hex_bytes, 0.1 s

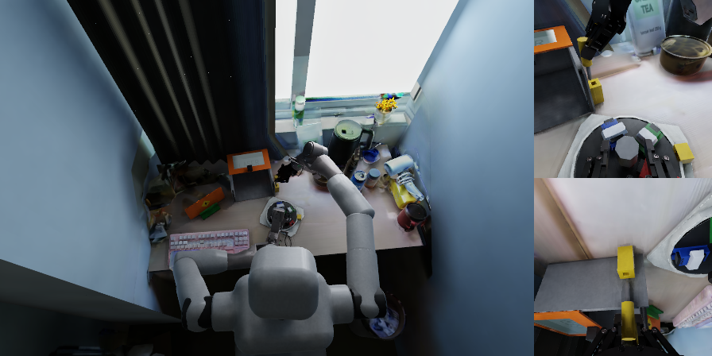R 20 1213 696, -60 80 0, -1 0 -100, 16. L 41 1277 553, 24 39 89, 97 -1 -26, 43. Camera 1335, -2 87 50, 100 2 0

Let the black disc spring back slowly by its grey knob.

80C7FF80F800800800FFF8008008008008008005DC
